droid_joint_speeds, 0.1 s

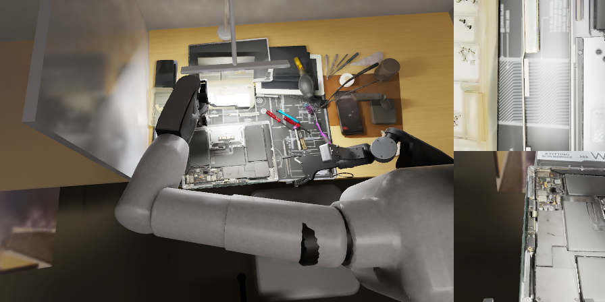R joints 2 25 -53 -116 -1 28 39, 185 161 90, -3 87 -49, 100 3 0, 70. L joints -50 73 77 -88 2 14 -54, 409 411 14, 19 -3 -98, -98 -1 -19, 10. Camera 12 361 899, 29 -2 -96, -8 -100 0

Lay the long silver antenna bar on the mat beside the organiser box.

[0.00, 0.00, 0.00, 0.00, 0.00, 0.00, 0.00, 0.00, 0.00, -0.01, 0.00, 0.01, 0.00, 0.00, 0.01, 1.00]
